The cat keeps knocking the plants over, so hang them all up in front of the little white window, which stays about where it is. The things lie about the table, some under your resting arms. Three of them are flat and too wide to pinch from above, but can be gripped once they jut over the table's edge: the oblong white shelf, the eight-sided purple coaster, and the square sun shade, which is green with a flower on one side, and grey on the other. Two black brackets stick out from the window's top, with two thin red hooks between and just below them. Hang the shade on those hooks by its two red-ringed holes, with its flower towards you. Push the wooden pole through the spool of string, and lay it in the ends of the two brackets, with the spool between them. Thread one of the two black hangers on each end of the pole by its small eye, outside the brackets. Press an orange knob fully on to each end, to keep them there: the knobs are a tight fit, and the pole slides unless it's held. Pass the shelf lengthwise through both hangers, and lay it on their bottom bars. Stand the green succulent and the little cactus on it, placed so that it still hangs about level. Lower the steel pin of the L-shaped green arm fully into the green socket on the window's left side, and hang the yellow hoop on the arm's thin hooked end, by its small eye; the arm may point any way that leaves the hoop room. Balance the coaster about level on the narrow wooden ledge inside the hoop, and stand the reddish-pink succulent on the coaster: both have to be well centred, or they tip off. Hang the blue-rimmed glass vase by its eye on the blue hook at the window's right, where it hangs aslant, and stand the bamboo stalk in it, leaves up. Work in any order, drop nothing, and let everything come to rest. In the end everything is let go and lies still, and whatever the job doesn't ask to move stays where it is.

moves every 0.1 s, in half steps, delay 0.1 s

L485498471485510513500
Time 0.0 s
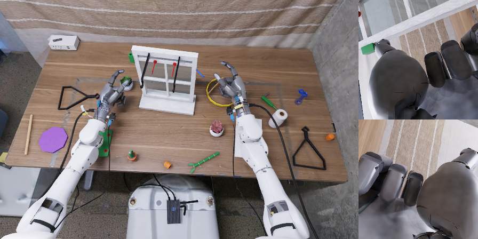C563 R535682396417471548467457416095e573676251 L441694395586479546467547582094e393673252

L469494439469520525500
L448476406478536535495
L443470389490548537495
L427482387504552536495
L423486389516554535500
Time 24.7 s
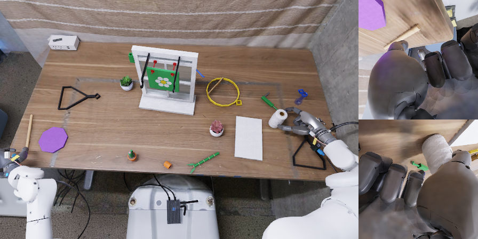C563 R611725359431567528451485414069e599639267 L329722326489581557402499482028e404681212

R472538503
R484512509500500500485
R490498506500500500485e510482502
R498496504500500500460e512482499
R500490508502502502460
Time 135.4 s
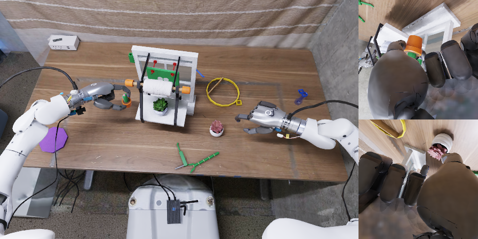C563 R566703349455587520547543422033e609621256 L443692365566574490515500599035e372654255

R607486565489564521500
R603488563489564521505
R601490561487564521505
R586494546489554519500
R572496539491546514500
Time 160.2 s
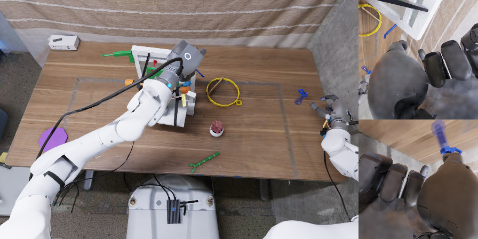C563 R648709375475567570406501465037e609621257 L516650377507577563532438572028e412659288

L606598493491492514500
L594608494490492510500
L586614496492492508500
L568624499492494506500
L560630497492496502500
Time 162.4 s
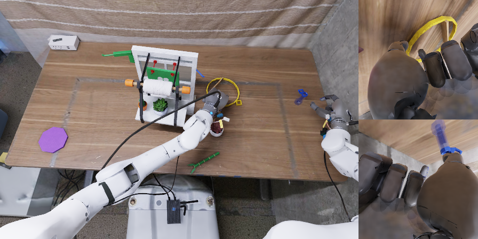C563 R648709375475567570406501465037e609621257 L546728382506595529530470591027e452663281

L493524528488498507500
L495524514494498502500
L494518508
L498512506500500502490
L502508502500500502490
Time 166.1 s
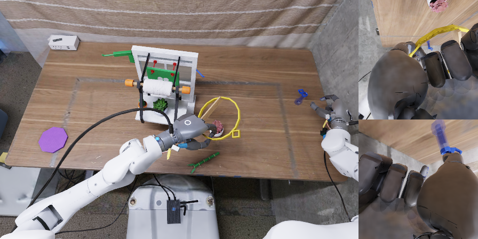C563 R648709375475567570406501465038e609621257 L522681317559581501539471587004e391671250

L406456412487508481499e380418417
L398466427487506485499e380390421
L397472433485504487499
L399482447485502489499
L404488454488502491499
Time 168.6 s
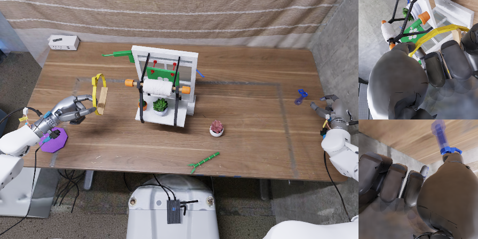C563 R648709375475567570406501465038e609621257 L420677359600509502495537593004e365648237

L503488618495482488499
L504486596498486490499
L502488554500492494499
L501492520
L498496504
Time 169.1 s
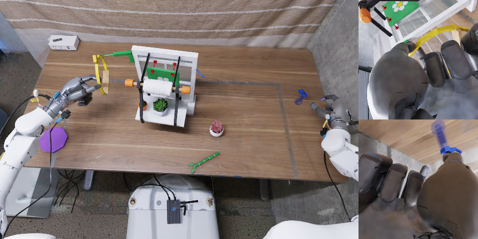C563 R648709375475567570406501465038e609621257 L421675377599503511488541591004e371655248

hold
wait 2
L506496504502500500499
L516494505504502498499
L522494505506504496499
L522494505504504496499
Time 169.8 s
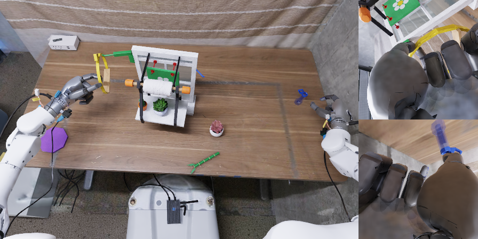C563 R648709375475567570406501465038e609621257 L423674378599501510490539592004e371656249

L520496505
L522498503
L524498501
L526498501
L524500501
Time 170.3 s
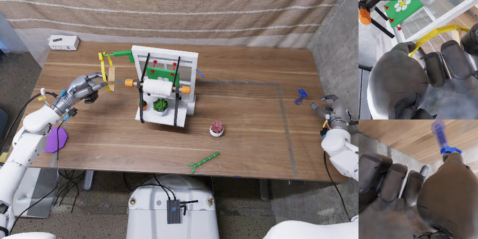C563 R648709375475567570406501465038e609621257 L428674379599500510490538592004e373657251

L522502499
L516500499
L514504499
L512506499
L510508500
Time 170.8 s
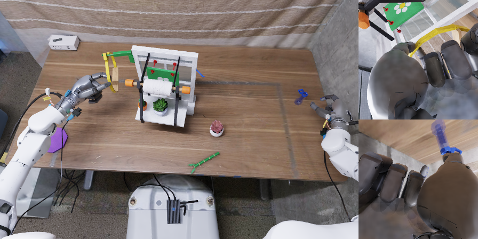C563 R648709375475567570406501465038e609621257 L431675379600500510491538592004e374658251

L506508500
L502506502
L500506500
L500504500
L500504498
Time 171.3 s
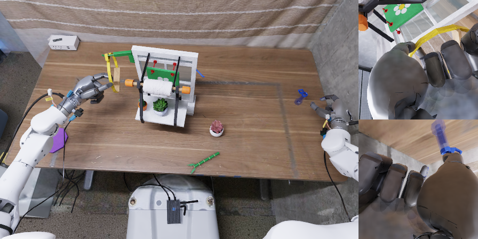C563 R648709375475567570406501465038e609621257 L432676379600500510491538592004e375659251

L500504498
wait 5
L500504498500500502514
L498506498500500502510
L496506496500500500516
L496502496500500500511
L498500498500500500506
L498496502
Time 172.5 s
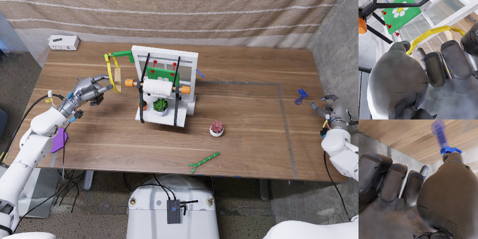C563 R648709375475567570406501465038e609621257 L431678378600501510491538592019e374659251

L500494502
L500492502
L500492502
L500492502
L500492502
L500492502
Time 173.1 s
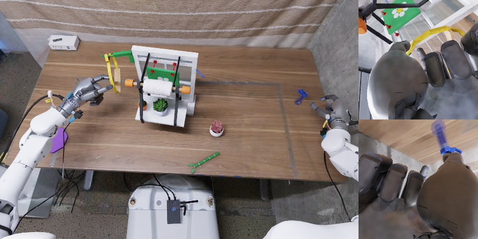C563 R648709375475567570406501465038e608622257 L431678378600501509491539592019e374659251

L500492502
L500494502
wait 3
R495524514
R487548529500502500500
R480564537498502500500
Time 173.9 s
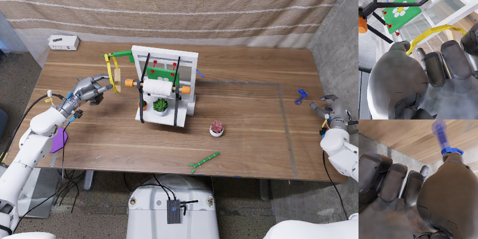C563 R647713378475567570406501466038e606625261 L431677378600501510491538592019e374659251

R482566537498504500500
R487558533
R487552529
R491538526500502498500
R491526526
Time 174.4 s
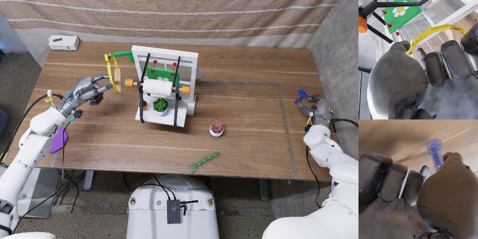C563 R644726387477567570405501468038e598636272 L431677378600501510491538592019e374659251

R493510520500500500486
R499500514500500500486
R504496506500502500470
R500498502500502500477
R498500500500500500483
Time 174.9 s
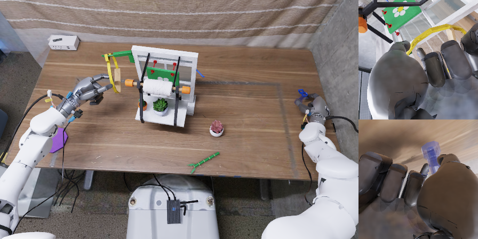C563 R643727390477567570405501469020e595639274 L431677378600501510491538592019e374659251

R498500500500500500483
R500500500500500500483
R500480500
R500458500
R502444504
R498444506
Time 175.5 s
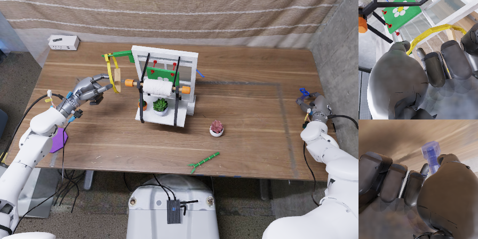C563 R643721389478568570405501469020e598634273 L431677378600501510491538592020e374659251

R494466504
R496484504
R496500502
hold
hold
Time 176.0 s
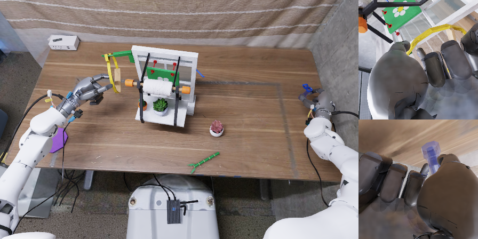C563 R643716390478567570405501469020e602628269 L431677378600501510491538592020e374658251

R461486490496488504490 L478500497
R425472479492476506490 L456500496
R397454475492470510490 L430500493502502502500
R381446475493468514490 L419498488502504506500
R373442478495470516490 L417468472515518521513
R375440482497472514490 L420440452528532537513
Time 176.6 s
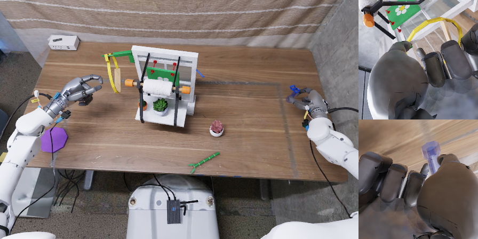C563 R618708383456570557416490447020e608619258 L418675373600506501497534594026e372655252

R373442484499472514490 L404438448536530546518
R373444484501474516490 L392454449538522550513
R373448486503476516490 L384486449536512552517
R369450488505476516490 L382502449535506554512
R367450490507476516490 L386530453527502557516
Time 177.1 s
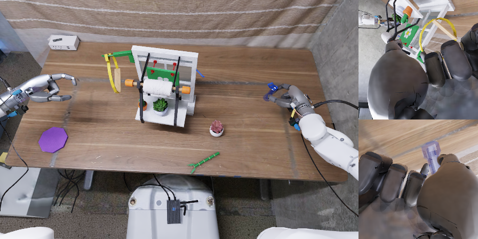C563 R587696378436563544432481430020e611613251 L394667358586551490509503600052e367644257

R367454490507476514490 L390544457523498557511
R367460492507474514490 L398560463516494553515
R364464494507470512490 L404572464512492551510
R364470494506468510490 L417588470504492552511
R364472496504466510490 L425594473498492550507
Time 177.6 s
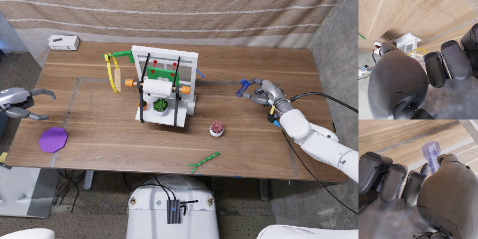C563 R555687376421553531452479415020e609611255 L370685350550586502507494600073e363637252

R366478496502462510490 L439596481494494548500
R368482498502462508490 L449602484490494547500
R394490501500468504490e471492571 L462608492484496545500e503522474
R412492500500470504490e471492565 L470614493480496543500e510536492
R458498502500484502490 L486588505485496531500
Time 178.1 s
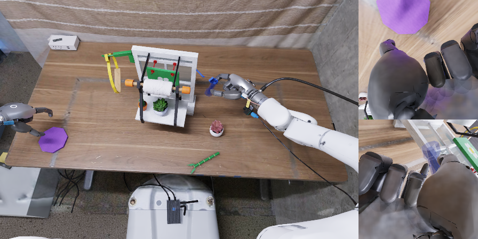C563 R525682375412547505482477404020e605610268 L355713347510599492502508600076e361636244

R490502502 L492566508489500523500
R504502502 L498540502493500512500
L504514500
hold
L496504496
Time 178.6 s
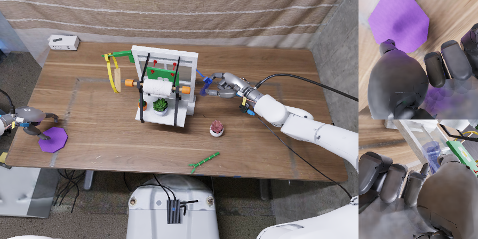C563 R524683375412547504484477404020e603610272 L355721348500599488500512599076e362640245

L496502498
L496502498
L496504496
L496504496
L496504496
L496504496
L496504496
L496504496
L496502498
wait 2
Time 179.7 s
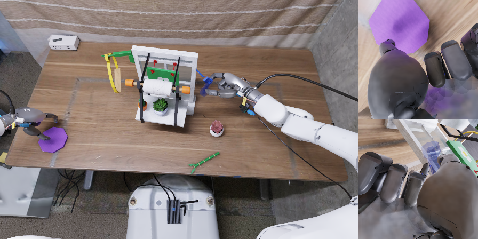C563 R524683375412547504484477404020e603610273 L354721348500599488500512599076e362640245

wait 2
R494500506500496502490
R491500512500492504490
R491502516502494504490
R493504514
R491504512
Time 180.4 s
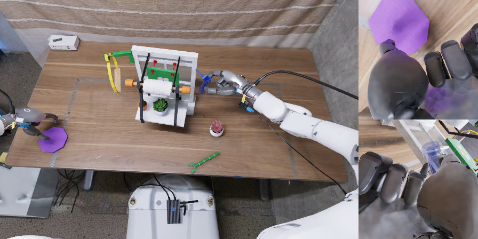C563 R522683378411545501487477403020e601611276 L354721348500599488500512599076e362640245

R489502513
R491504514
R493508512
R494506508
R494502508
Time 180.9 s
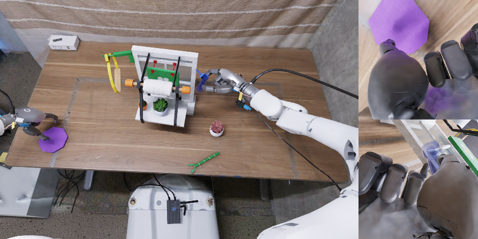C563 R520684381411545501488477403020e599612279 L354721348500599488500512599076e362640245

R492502510
R494504508
R496508502
R500508502
R498504500
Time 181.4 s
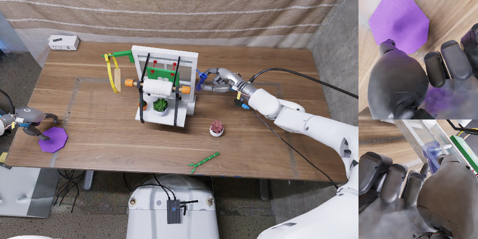C563 R519685382411545501488478403020e598613280 L354721348500599488500512599076e362640245

hold
hold
R500502498500498500514
R502504498
R504506498500500500520
R502506498500500500510
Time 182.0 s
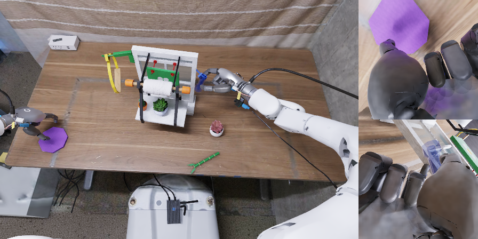C563 R519685382411545501488478403032e598613280 L354721348500599488500512599076e362640245

R502504498500500500505
R502504498
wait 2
L502522502
L504546504
L508548500
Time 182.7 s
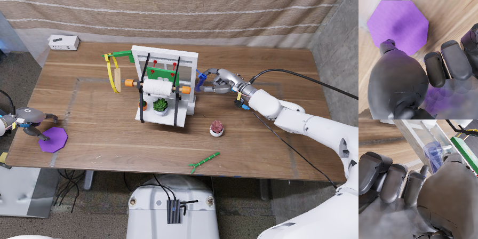C563 R519685382411545501488478403036e598613280 L354725348499599488500512599076e363641245

L506536496
L502520492
L501512486
L499506474
L496502464
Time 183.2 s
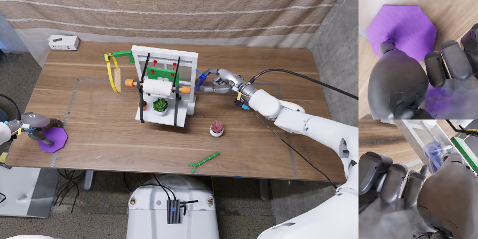C563 R519685382411545501488478403036e598613280 L354730345500599488500512599076e363642243

L492502448
L491502436
L489502426
L491502426e497496434
L489502428e501502436
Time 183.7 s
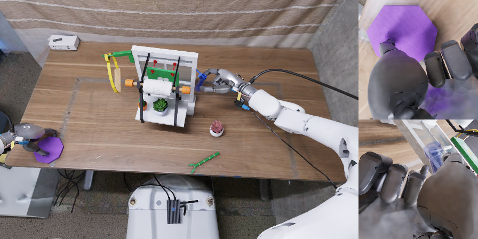C563 R520685382411545501488478403036e598613280 L352730331499599488500512599076e361639232

L491500432
L494500446
L496500460
L499486482
L502470500
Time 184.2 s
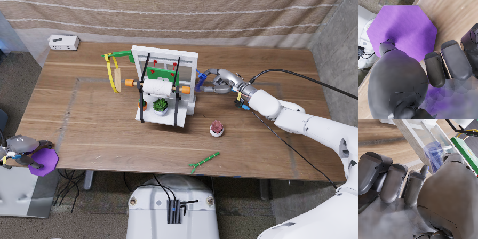C563 R520685382411545501488478403036e598613280 L350730319499599487500513599076e361638221

L502448504
L502438498
L500458498
L500484500
hold
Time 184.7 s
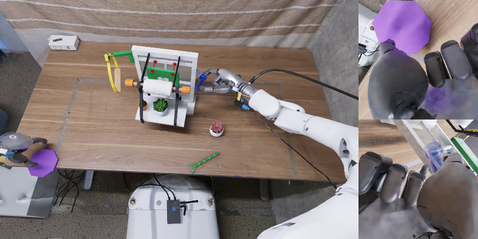C563 R520685382411545501488478403036e598613280 L350721319499599487500513599076e361637217

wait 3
R520498497 L515486479497484486500
R542496496 L528474457495466472500
R564498489500500498500 L521476435492454462490
R567498483500498496500 L517478427494448456490
R540514446503490488500 L504488424494446454489
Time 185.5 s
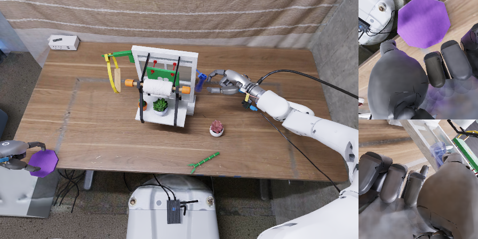C563 R530685379411546499489477403036e601613276 L356715309530595488475520595068e365640205

R510530413509482482500 L498496424492446452495
R483538393509474478500 L489504428492448450492
R475538393509470476500 L483510433492448448494
R465536397511466473494 L475520437490448448492
R459538402513464471494 L473526441490450448495
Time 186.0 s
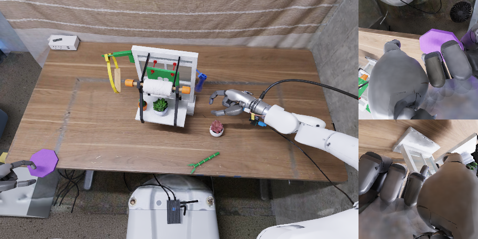C563 R528697353426566485509487401036e605611267 L355715293571570506450544575053e374645190

R456542406515464471500 L472530451488450447493
R454546406517464471500 L472536457488450447495
R458552406517468475500 L473536469486452447492
R460554406517472477500 L475538477483452445494
R467558403517478479500 L476538491484454447493
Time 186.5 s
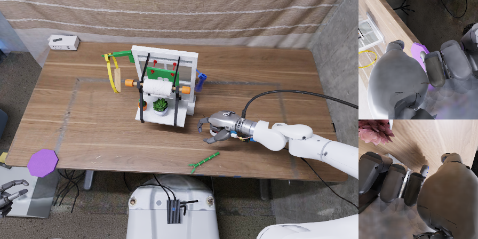C563 R519711330453585478536495407033e607611262 L348721285587533536452575546039e379650187

R469558401517480481500 L480540499482454447500
R478550415513486487500 L483538513480452447500
R481540429510490492500 L485538523478452449500
R490522462504496496500 L492536536476454451500
R493506484 L496532546474454453500
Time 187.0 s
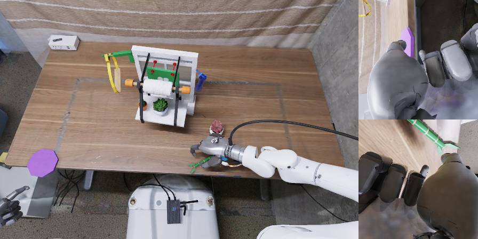C563 R515723311466592483547501412032e609613257 L343730288572505569480597514034e381655191

L502524548478464463500
R498498502e497488512 L504514546483472471500
R498498502e497488512 L501504530491484484500
L501498516498496496500
L498498504
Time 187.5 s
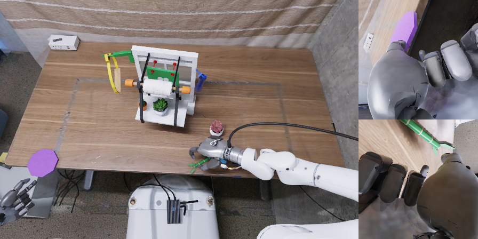C563 R515723311465592483547501412032e608612257 L343734296557501582500600499034e381660196

hold
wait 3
L517498515
L533494528
L534492538504502500500
L522494539
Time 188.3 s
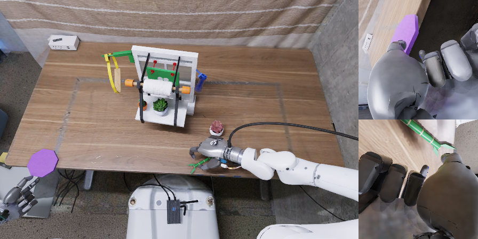C563 R515723312466592483547501411032e608612258 L347733300557501582499600499034e383661196

L511500528502500500489
L507502516500500498489
L502504510500500498485
L498504508500500500490
L498504504500500500485
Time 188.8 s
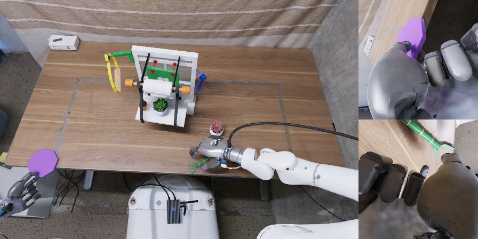C563 R515723312466592483547501411032e608612258 L348733305558501582499600500012e383663199

L500504500500500500489
L502504498500500498495
L502504500500500498495
L500504500500500500495
L502482496
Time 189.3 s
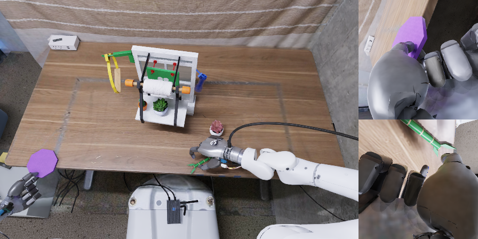C563 R515723312466592483547501411032e608612258 L348733305558501582499600500007e383662198

L502460490
L499448488
L497450488
L498470492
L498490496
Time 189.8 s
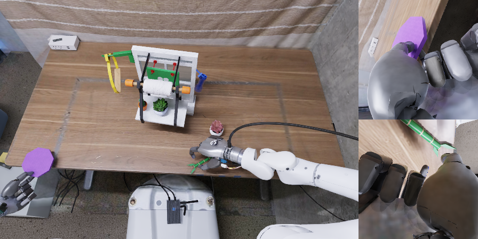C563 R515723312466592483547501411032e608612258 L348723303558500582499600500007e382660196

hold
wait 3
L519484525493504486495
L538468552487510475495
L550448582487516475495
L556444593487516479495e444476595
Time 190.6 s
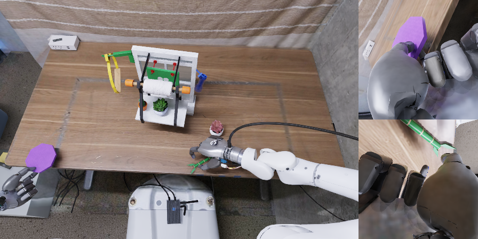C563 R515723312466592483547501411032e608612258 L355719311562499578513599491007e376658205

L563440599489518482495e438452589
L558450591487520489495
L556462586486520495495
L558462589488522497495
L558462589490522500495
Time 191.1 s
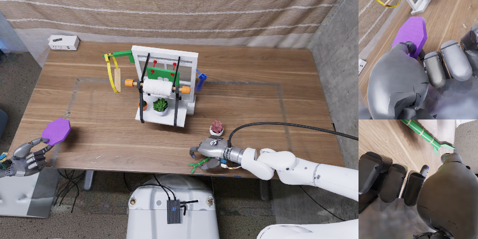C563 R515723312466592483547501411032e608612258 L371703335574496567523596481007e365646228

L556464587492520502495
L552468582494518504495
L548468580494516504495
L546470578496516506495
L544470578498516508495
